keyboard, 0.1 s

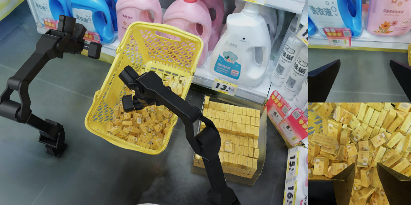R -17 889 713, 10 88 46, 98 -18 13, 36. L -276 787 933, 28 65 71, 93 0 -36, 86. Camera 1064, 0 78 63, 100 0 0

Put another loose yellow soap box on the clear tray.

R> f2 w1 e1 j1
